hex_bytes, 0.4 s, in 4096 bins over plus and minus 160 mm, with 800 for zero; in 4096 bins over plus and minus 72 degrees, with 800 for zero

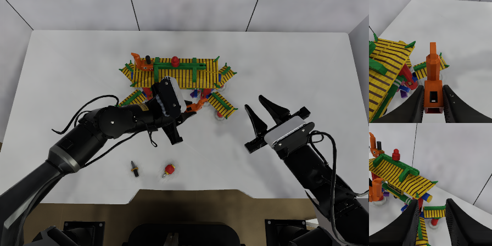R 158 483 188, -48 19 86, 84 -20 51, 29. L 13 545 201, 72 60 34, 35 11 -93, 20. Camera 750, 0 96 29, 100 0 0

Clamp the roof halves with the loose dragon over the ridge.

97C5D1B40A1D968825B728D75B964C7D68C986AFFF
